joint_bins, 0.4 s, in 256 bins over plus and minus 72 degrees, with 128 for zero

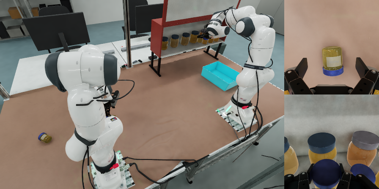R joints -6 19 -6 -103 124 174 -125, 751 -731 321, 88 -11 -47, -12 -99 0, 55. L joints 15 -8 -34 -160 -30 147 131, 332 390 94, -11 -16 -98, -83 56 0, 88. Camera -399 491 950, 66 -31 -69, -42 -91 1

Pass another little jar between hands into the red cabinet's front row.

128 128 128 128 128 128 128 43 128 128 128 128 128 128 128 255
